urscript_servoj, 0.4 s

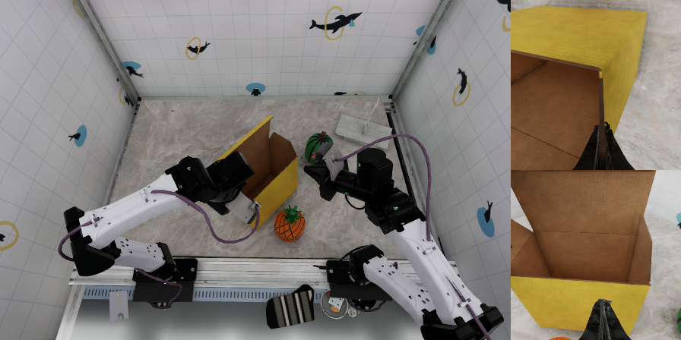R joints 26 43 48 -31 -26 -11, 214 -128 291, 55 73 -39, 79 -61 -2, 0. L joints -61 77 79 -72 -11 70, 168 73 231, 34 -20 -92, -72 58 -39, 2. Camera -165 -14 946, 50 4 -87, 2 -100 -3
servoj([0.4505, 0.7513, 0.8443, -0.5461, -0.4608, -0.1967]) # right
rq_move(255) # right
servoj([-1.0642, 1.3387, 1.3807, -1.2601, -0.1874, 1.2180]) # left
rq_move(248) # left

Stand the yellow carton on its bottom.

servoj([-1.1705, 1.2695, 1.2516, -1.1152, -0.4049, 1.1019]) # left
rq_move(255) # left
